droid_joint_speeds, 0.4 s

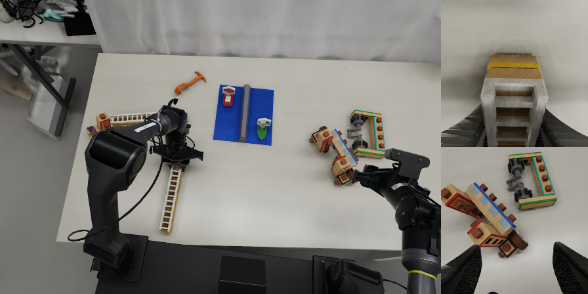R joints -14 53 -38 4 40 -6, 249 -351 229, 63 -11 -77, -17 -99 0, 62. L joints -18 119 -67 -6 58 -12, 279 190 19, -28 0 -96, -2 -100 0, 31. Camera -38 35 950, 39 3 -92, 11 -99 2

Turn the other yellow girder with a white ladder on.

[0.00, 0.00, 0.00, 0.00, 0.00, 0.00, 0.37, 0.00, 0.04, 0.00, 0.00, -0.04, 0.00, 1.00]
